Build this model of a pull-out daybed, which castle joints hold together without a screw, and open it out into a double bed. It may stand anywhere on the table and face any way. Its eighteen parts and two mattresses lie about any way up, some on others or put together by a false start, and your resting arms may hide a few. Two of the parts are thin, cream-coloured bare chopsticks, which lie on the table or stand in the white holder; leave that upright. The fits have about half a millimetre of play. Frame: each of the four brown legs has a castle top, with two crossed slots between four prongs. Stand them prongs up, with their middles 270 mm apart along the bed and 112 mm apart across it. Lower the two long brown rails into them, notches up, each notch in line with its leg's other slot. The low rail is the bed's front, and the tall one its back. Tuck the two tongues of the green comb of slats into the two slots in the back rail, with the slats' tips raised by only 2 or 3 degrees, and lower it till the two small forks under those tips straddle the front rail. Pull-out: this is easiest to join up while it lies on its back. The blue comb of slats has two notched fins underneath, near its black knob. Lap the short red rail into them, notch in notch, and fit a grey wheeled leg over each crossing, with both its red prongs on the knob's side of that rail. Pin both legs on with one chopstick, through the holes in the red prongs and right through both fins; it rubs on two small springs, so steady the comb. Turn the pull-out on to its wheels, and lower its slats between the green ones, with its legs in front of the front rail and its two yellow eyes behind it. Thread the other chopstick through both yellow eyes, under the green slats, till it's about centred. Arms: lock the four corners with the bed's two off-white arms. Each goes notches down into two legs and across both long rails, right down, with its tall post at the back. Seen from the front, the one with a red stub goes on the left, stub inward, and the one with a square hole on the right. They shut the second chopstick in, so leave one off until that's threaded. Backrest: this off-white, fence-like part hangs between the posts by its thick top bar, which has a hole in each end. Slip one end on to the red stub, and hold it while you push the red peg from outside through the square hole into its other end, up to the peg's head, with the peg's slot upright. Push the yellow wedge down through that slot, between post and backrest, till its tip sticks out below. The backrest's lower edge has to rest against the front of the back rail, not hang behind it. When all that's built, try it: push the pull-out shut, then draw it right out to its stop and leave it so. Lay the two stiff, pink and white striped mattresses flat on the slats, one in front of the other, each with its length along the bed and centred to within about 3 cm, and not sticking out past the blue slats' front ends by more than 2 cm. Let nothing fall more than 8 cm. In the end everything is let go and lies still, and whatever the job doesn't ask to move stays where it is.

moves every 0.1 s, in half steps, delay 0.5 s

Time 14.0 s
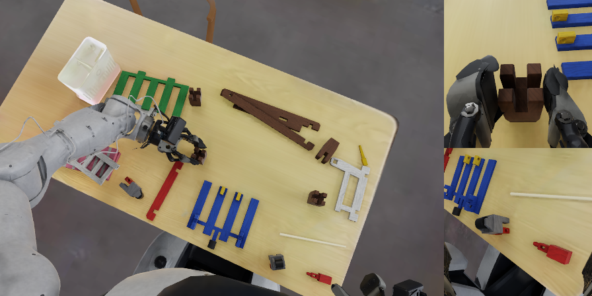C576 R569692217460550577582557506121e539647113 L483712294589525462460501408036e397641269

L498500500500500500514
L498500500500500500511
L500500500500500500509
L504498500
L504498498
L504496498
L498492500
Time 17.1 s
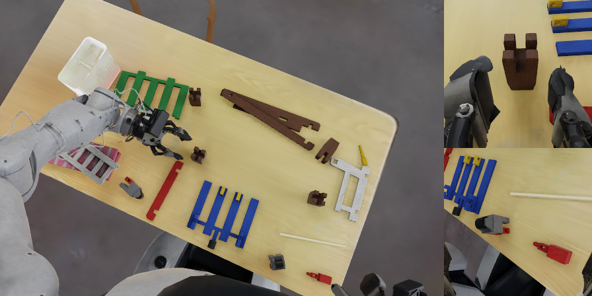C576 R569692217460550577582557506121e538648114 L472709298589526462460501408046e395637270

R487484643493530474482
R483480647493530474495
R481482647493528474500
R479482647493528474500
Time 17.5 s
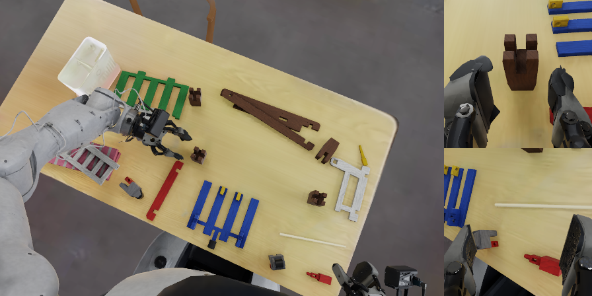C576 R570695229478562576588546488065e535655121 L473709298589526462460501408046e395638270

R479486647489528475500
R479494639491526476500
R480502631493524478500
R484536591493516486500
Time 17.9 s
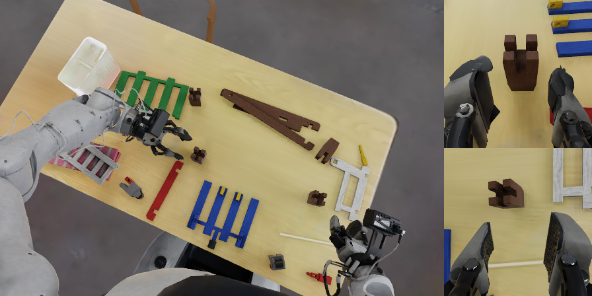C576 R570694255510570570589525462047e533668142 L473709298589526462460501408046e395638270

R487560559496508492500
R497584522496506496500
R496592508
R498574500
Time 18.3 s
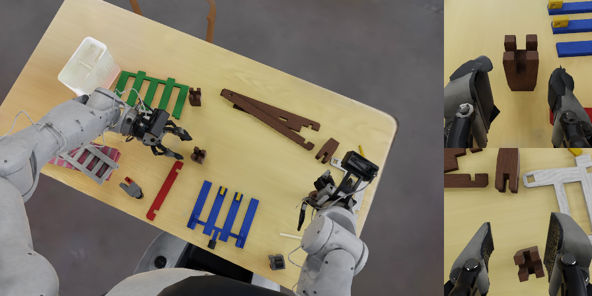C576 R568695281538572558581505442047e532675167 L473709298589526462460501408046e395638270

R500556494
R500524498
R500510498
hold
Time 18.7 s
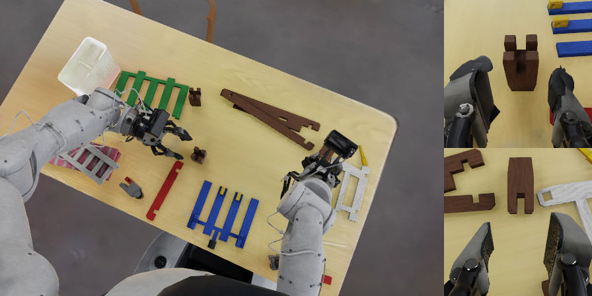C576 R567709289543571556579501439047e530675176 L473709298589526462460501408046e395638270

hold
R502506506
R506510510
R513520517
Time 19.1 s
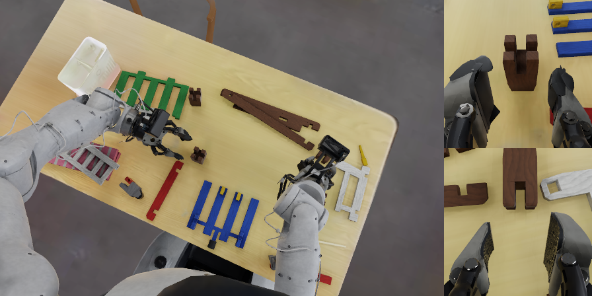C576 R567716288543571555579501438047e530675176 L473709298589526462460501408046e395638270

R517524525
R515526523
R515520521
R509512514
R506506510
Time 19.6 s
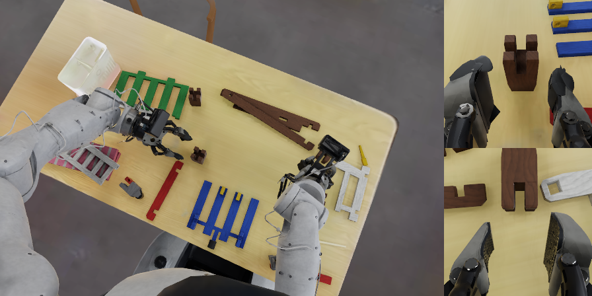C576 R569719290543572555579501438047e531675178 L473709298589526462460501408046e395638270

R500502506e512500501
R500500504e510502500
R502496502500498498460
R500498502500498500460
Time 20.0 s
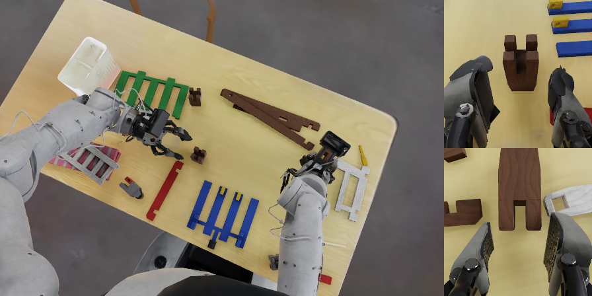C576 R571723293543572555579500438047e532675180 L473709298589526462460501408046e395638270

R500498502500498500465
R500498502502500500465
R500498502502500500465
R500494502
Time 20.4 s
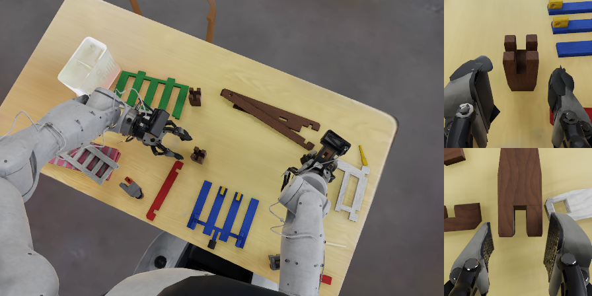C576 R571724294543572555579501438036e534675181 L473709298589526462460501408046e395638270

R500490500
R500476500
R500466500
R500456502
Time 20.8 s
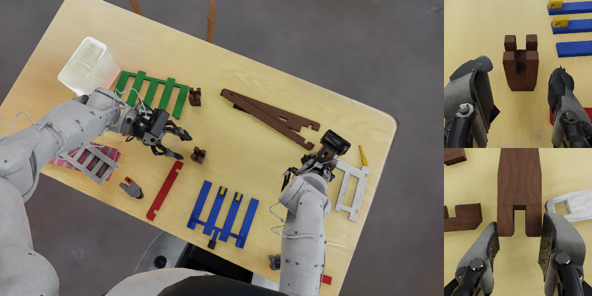C576 R571723294542571556579501439036e534675181 L473709298589526462460501408046e395638270

R500452502
R500460504
R502468504
R502484502
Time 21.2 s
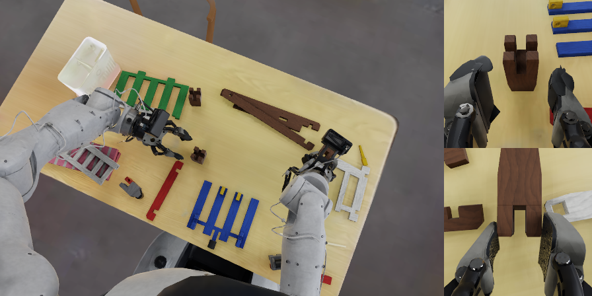C576 R571720294542572556579501439036e534675181 L473709298589526462460501408046e395638270

R502490504
R500496502
R500496502
R500496502
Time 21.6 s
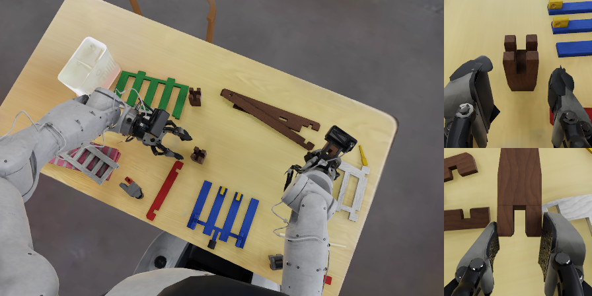C576 R571713294542572555579501439036e534675181 L473709298589526462460501408046e395638270

hold
hold
hold
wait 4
R498500502e502500502
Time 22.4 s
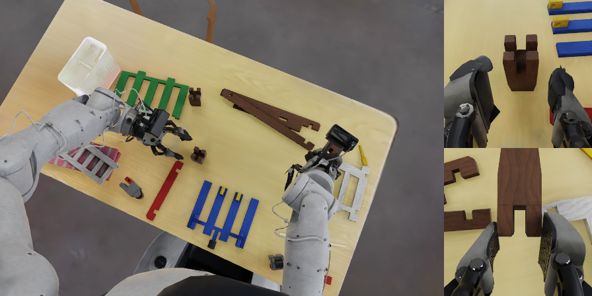C576 R571712294542571556579501439036e535675181 L473709298589526462460501408046e395638270

R494496508502498502490e506500504
R489494519504494504490e514500505
R485490527506492504490e520500507
R480486533508490506490e528500509
R474484537510486508490e535500510
R472482539510484508490e541498512
R468480542510484510490e545496514
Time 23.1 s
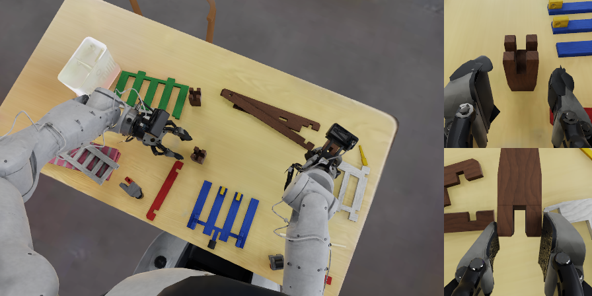C576 R570711296540571558580503440036e536675182 L473709298589526462460501408046e395638270

R466478542510484510490e549494518
R466480538509482512490e555492517
R466484534507482512490e559488517
R469486529507482512490e561484517
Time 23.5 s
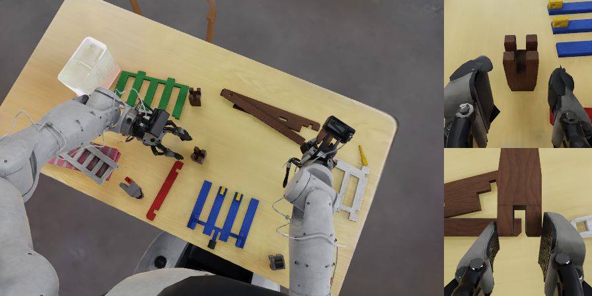C576 R565708303531569566585512448036e543675184 L473709298589526462460501408046e395638270

R473488523505484514490e563482517
R479492517501486514490e565478515
R484496511499486514490e565474515
R492500504499488514490e567470513
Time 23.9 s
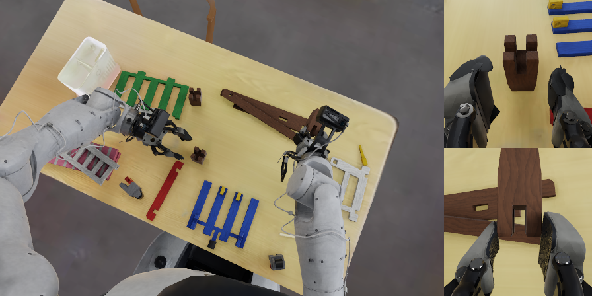C576 R557704310516567573588523460036e553673187 L473709298589526462460501408046e395638270

R502504500495492514490e567466511
R512508493493496514490e564464509
R520508491491498514490e562462507
R529510485489500515490e560460503
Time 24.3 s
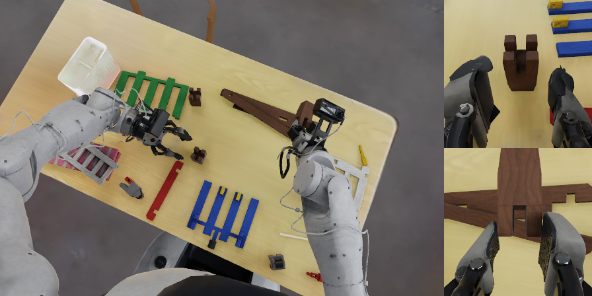C576 R550703314499567575589535470036e566669190 L473709298589526462460501408046e395638270

R537508484489504515490e556458501
R545510482489508513490e554456497
R551510480489510513490e550456496
R555508477487512513490e546456494
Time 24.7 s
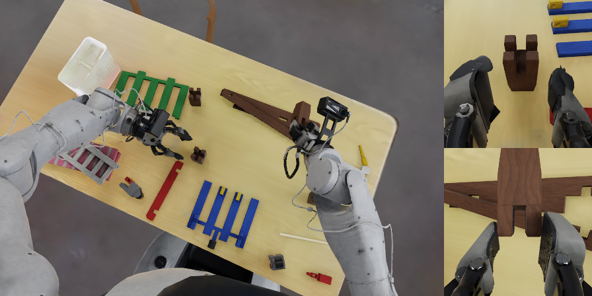C576 R551704312488569571585544472036e578662191 L473709298589526462460501408046e395638270

R559506477487514513490e542458492
R559504477488514511490e538460490
R559504477490516510490e533462488
R557502477490516510490e529464487
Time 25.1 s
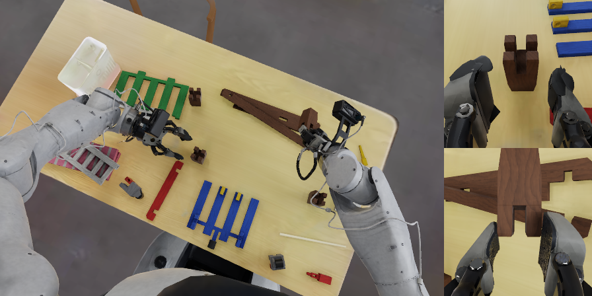C576 R558706308482573566578551464036e589654191 L473709298589526462460501408046e395638270

R553500479490516508490e525468489
R549500482492514508490e521472489
R541498484494512506490e518478489
R535500488494512504490e514482491
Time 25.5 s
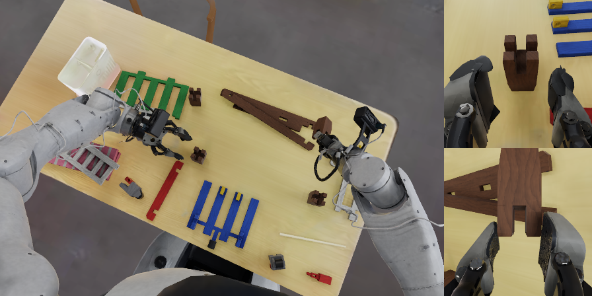C576 R568707304481577561568555452036e597646189 L473709298589526462460501408046e395638270

R524498493496508504490e508488496
R514498495e506492496
R508500498e502496498
hold
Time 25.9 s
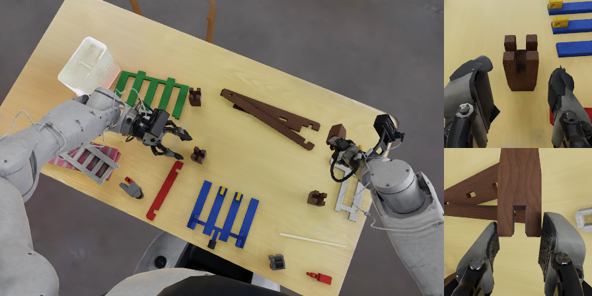C576 R577707299482579558560556442036e601641187 L473709298589526462460501408046e395638270

hold
hold
hold
R484498497498504510490
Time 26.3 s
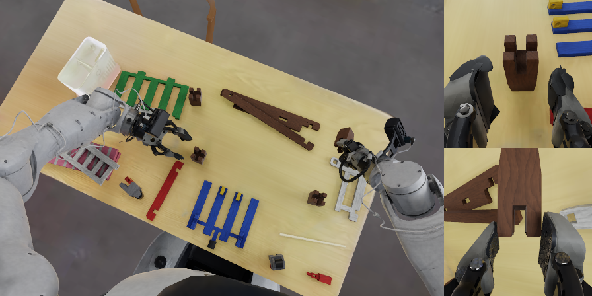C576 R580707298482580557557556439036e602639186 L473709298589526462460501408046e395638270

R466496492495506518490
R431496479488512537490
R402494471482518553490
R396494459475524559490
R403496449469530558490
R417498442465532554490
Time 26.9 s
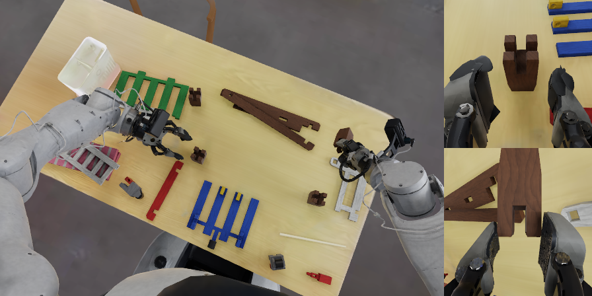C576 R578706297479580556552558437036e602640185 L473709298589526462460501408046e395638270

R425500437461532554490e489522471
R439500435454534550490e495510472
R451504428448534543490
R457506434452532536490
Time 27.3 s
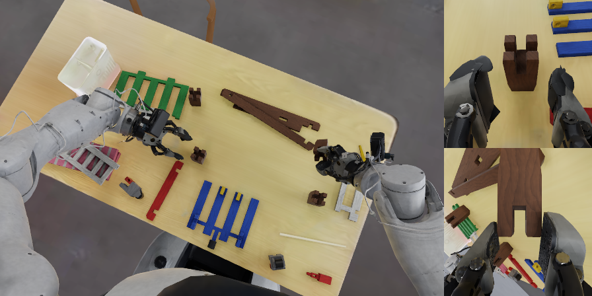C576 R560705290457576548515559420036e599645182 L473709298589526462460501408046e395638270

R463508438456528534490
R478518457471518521490e520478489
R491528474484510511490e520474499
R497524488492504502490
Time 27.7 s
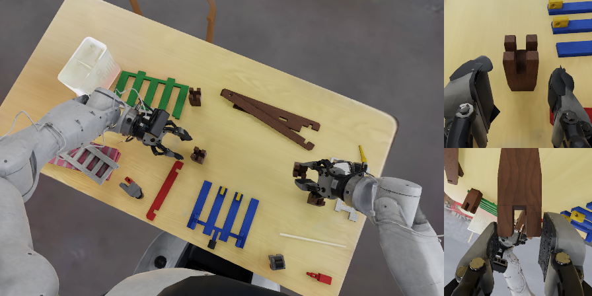C576 R547705277442572537476529407036e597649177 L473709298589526462460501408046e395638270

R500520496
R500508500
Re506492506
Re506492504
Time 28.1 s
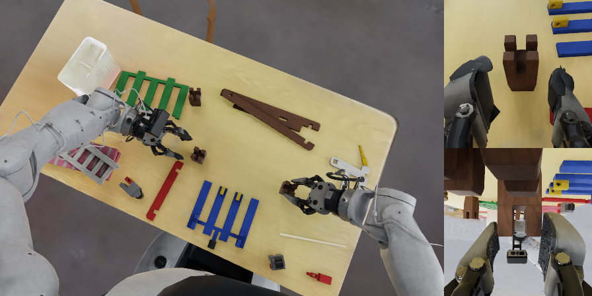C576 R541708269434569531460503408036e598649174 L473709298589526462460501408046e395638270

hold
hold
hold
R500502500
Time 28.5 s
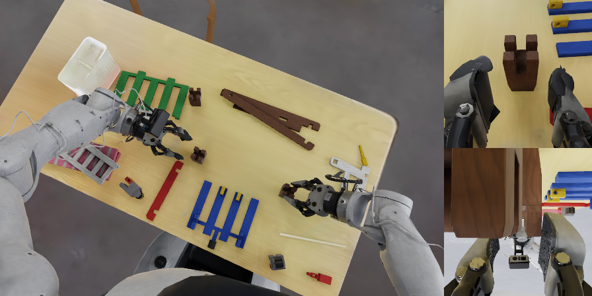C576 R541710268434569530459501409036e599647174 L473709298589526462460501408046e395638270

R500506500
R498508502
R496508500e509486512
R496504498e510486510
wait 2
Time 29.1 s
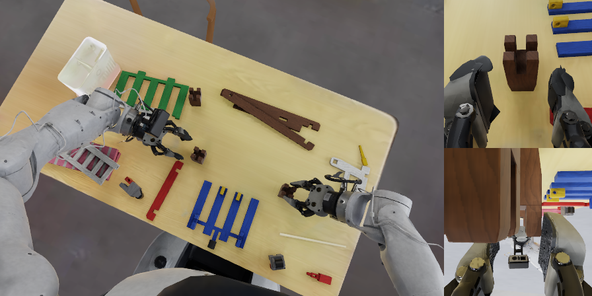C576 R542710268435569530459501409036e599646175 L473709298589526462460501408046e395638270

hold
hold
R500500500500498500514
R500500500500498500511
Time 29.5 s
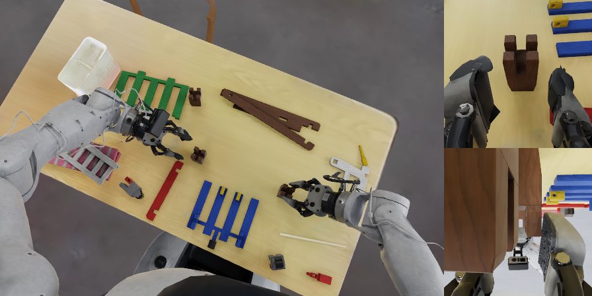C576 R542711268435569530459501409036e600645176 L473709298589526462460501408046e395638270

R500500502500500500509
hold
hold
hold
hold
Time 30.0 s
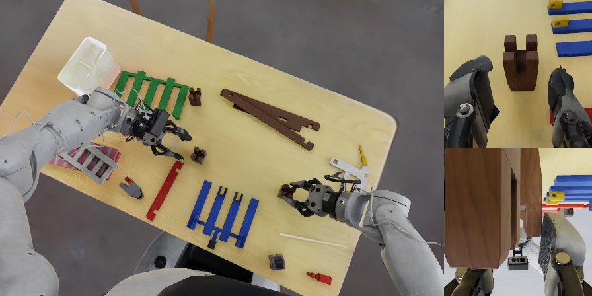C576 R542711268434569530460501409045e600645176 L473709298589526462460501408046e395638270

R502494498
R508490496
R524476491
R535464486e525458485
R533466488e527456487
R525474489
R512486493
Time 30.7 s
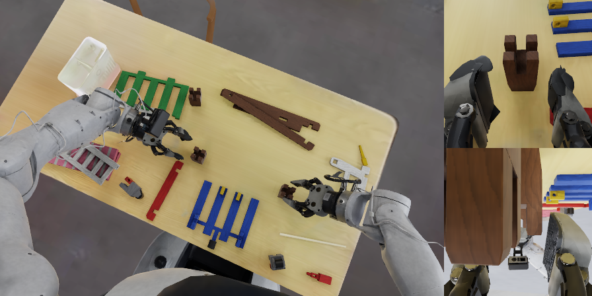C576 R542711268434569530460501409046e601643175 L473709298589526462460501408046e395638270

R506496498
hold
hold
hold
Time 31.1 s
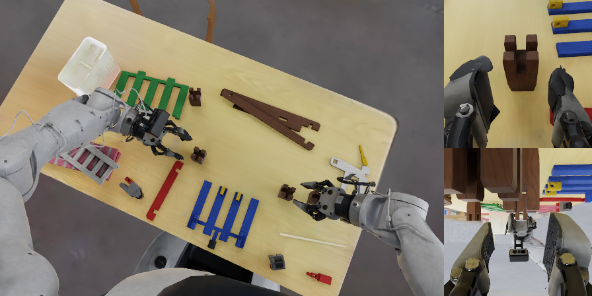C576 R548705266434569530459501409046e604639173 L473709298589526462460501408046e395638270

R500482502502500500488
R500466504500500500488
R498466532500504494492
R495472556500508490500
R482500591499510484500e486510581
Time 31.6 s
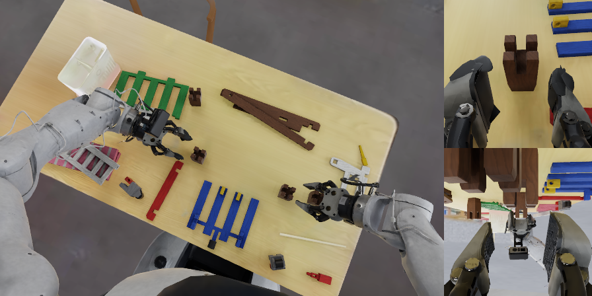C576 R548704265434569530460501409046e605637173 L473709298589526462460501408046e395638270

R479530615497512478500e471518607
R470538628497514472500
R468532632496514466500
R466518630494514462500
